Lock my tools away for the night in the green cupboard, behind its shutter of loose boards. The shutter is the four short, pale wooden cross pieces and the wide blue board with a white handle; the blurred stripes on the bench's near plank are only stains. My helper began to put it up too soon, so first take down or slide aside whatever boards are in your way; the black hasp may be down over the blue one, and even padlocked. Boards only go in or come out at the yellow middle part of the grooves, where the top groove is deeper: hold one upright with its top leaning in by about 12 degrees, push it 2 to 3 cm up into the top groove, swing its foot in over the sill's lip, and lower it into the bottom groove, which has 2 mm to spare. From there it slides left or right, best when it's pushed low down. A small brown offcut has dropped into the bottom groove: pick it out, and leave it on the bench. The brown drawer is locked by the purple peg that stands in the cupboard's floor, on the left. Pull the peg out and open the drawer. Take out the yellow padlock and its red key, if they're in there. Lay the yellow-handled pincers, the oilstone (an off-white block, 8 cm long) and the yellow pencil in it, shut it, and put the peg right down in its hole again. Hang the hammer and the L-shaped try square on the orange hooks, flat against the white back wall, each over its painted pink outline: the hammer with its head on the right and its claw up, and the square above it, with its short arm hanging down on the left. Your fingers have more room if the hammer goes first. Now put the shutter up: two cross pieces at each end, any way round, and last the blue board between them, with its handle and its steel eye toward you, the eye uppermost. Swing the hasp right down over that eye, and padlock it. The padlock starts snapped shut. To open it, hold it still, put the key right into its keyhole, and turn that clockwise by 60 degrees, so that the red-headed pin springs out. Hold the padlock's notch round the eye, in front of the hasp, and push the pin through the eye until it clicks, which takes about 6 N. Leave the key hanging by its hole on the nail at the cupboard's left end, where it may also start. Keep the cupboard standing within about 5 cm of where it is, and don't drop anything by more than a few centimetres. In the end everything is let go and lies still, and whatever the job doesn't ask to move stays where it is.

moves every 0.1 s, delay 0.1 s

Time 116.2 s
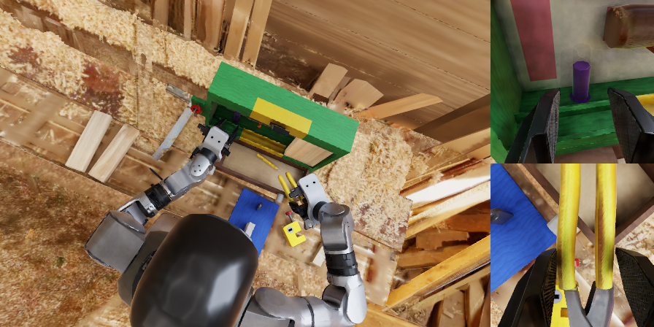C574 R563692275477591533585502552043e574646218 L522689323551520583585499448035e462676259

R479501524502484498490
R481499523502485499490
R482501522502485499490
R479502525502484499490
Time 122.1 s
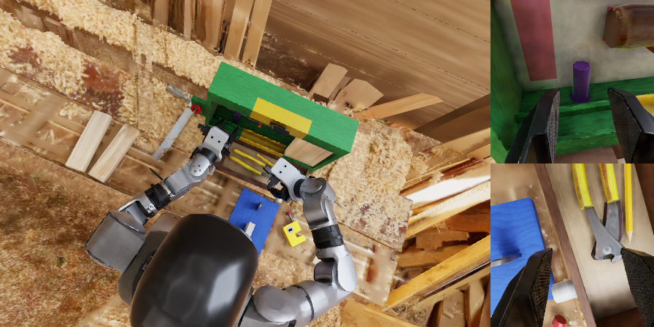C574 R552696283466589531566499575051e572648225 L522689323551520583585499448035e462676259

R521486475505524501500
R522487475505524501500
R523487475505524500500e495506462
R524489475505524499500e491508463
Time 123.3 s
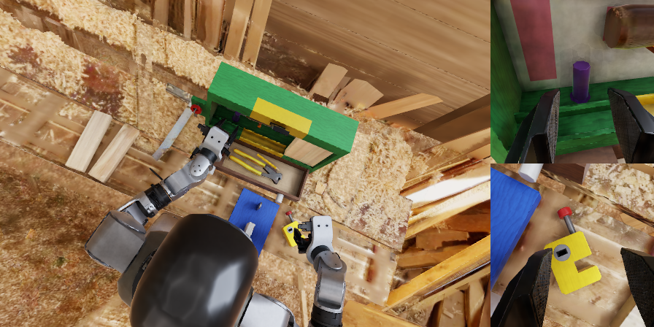C574 R574696252502584554600499498051e560655189 L522689323551520583585499448035e462676259

R528507469503524498500
R527509469502523498500
R524508471501520498500
R520507475501516498500
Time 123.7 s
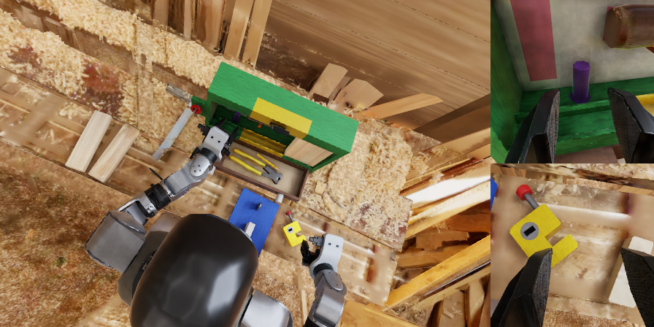C574 R581699244516582555596500472051e552657183 L522689323551520583585499448035e462676259

R514504483500510498500
R511503485499508498500
R510504485499508499500
R510504484499508500500
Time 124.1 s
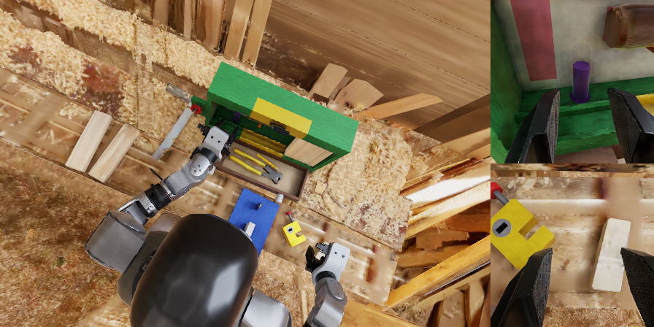C574 R585700240522581554592500462051e549658182 L522689323551520583585499448035e462676259

R509504485499507499500
R507503486498506499500
R506503487499506499500
R506503487498505499500
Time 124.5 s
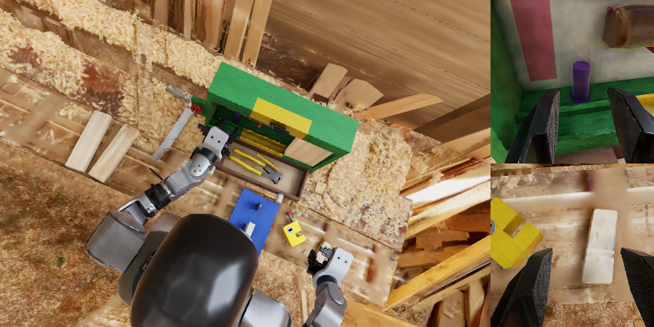C574 R587701238526581553590501455051e547659181 L522689323551520583585499448035e462676259

R506504487498505500500
R506503488498505499500
R504502490498504499500
R503501492
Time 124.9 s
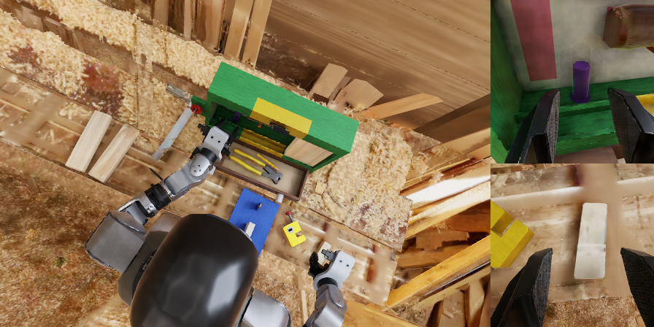C574 R588702236528581552588501452051e546659181 L522689323551520583585499448035e462676259

R502500493
R502500493
R502500493
R501501493
R501500495
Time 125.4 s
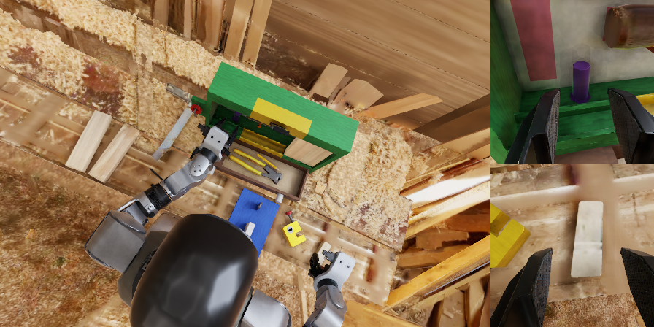C574 R589702235529581551587500450051e546659181 L522689323551520583585499448035e462676259

R501500497
hold
hold
hold
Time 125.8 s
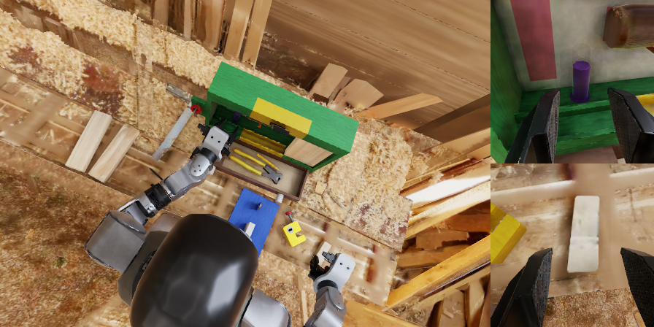C574 R589702234529582550587500450051e546659181 L522689323551520583585499448035e462676259

hold
R502507504500501501500 L504502507
R505514508500503501500 L508504514
R506521511500504502500 L510505519
R505524511499504502500 L510505520
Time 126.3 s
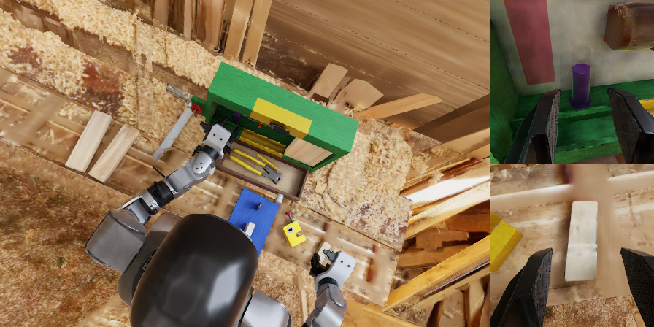C574 R591705236530581549586499448051e547661183 L525689327552520583585499447035e464676261

R503521508499503502500 L507504517
R502517506 L505503514
R500511504 L503501508
R499506503 L502500505
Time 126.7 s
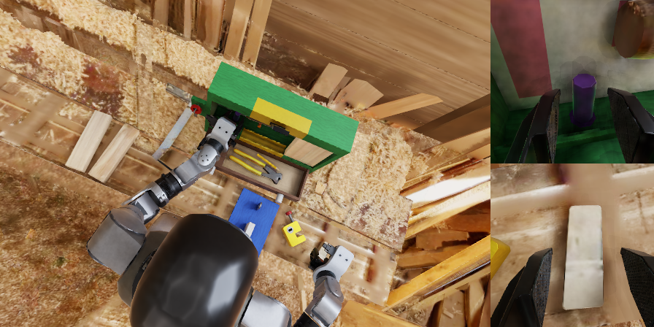C574 R592710238531582548584500446051e548663186 L527691331551520583585500448035e468675265

R498503502500500501460 L501498503500499499466
R498502503501500501460 L501497502500499499465
R498502503501500501462 L501496502501499499479
R498502503501499501474 L501496502501500499485
